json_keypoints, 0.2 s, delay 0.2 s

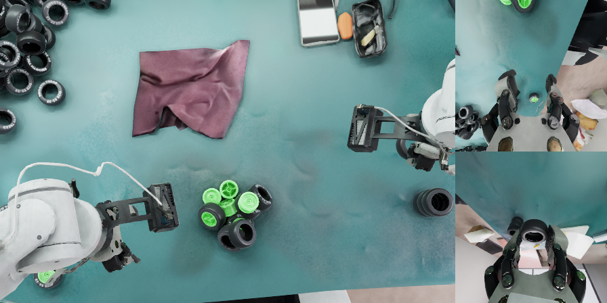R 337 -307 130, -5 -6 -100, 95 -30 -3, 49. L 228 184 108, -10 -22 -97, -98 -16 13, 58. Camera 225 17 960, 16 -1 -99, -9 -100 0
{"right": {"points": [343.1, -300.7, 250.0, 304.1, -297.1, 131.4, 370.0, -317.6, 129.2]}, "left": {"points": [239.0, 210.7, 224.8, 189.6, 177.9, 113.4, 265.6, 190.6, 103.1]}}

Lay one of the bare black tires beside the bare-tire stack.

{"right": {"points": [352.5, -341.4, 160.6, 322.2, -346.2, 41.4, 373.6, -365.0, 41.7]}, "left": {"points": [281.6, 99.3, 226.9, 228.0, 63.3, 119.4, 296.6, 82.9, 103.4]}}
